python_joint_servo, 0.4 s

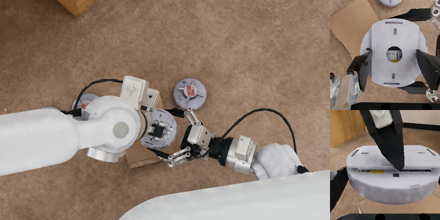R joints -71 71 11 83 6 19 -41, 363 22 211, 49 85 -19, 87 -50 0, 97. L joints -14 -50 80 -113 -120 22 -47, 361 18 239, 17 -27 -95, -50 -85 16, 60. Camera 102 37 1192, 30 -5 -95, -16 -99 0
right.servo_j([-1.241, 1.237, 0.193, 1.454, 0.105, 0.331, -0.716])
right.gripper.move(0.097)
left.servo_j([-0.239, -0.876, 1.396, -1.980, -2.090, 0.390, -0.828])
left.gripper.move(0.060)

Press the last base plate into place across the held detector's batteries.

right.servo_j([-1.241, 1.239, 0.193, 1.456, 0.107, 0.334, -0.717])
right.gripper.move(0.056)
left.servo_j([-0.252, -0.882, 1.424, -1.975, -2.100, 0.385, -0.821])
left.gripper.move(0.019)
